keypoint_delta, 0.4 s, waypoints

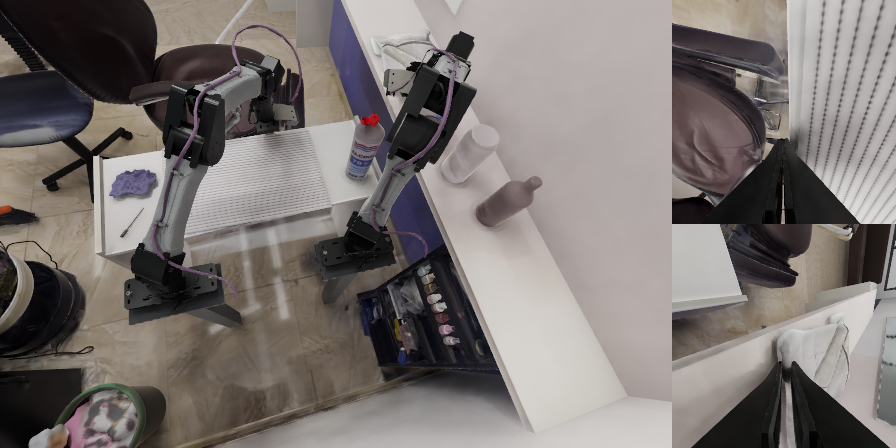R 265 593 699, -30 69 66, -4 -70 71, 9. L -122 768 650, 2 98 19, 27 18 -95, 0. Camera 780, 12 91 39, 99 -13 0

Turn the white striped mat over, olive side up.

R501499500499495507500506495 L501499488502499500502499500
